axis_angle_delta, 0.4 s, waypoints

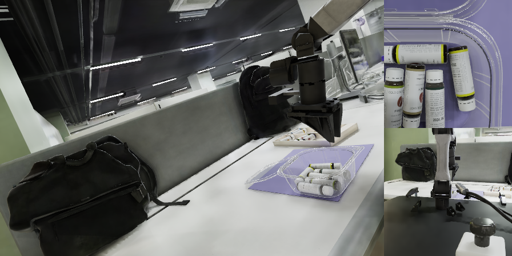R 310 55 118, 25 0 -97, -1 -100 0, 33. Camera 70 577 300, 86 -51 -6, -49 -79 -38

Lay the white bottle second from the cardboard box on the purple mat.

position: 1.5 1.1 -5.9; rotation: -0.14 0.96 0.25 2.1; gripper: 3.4
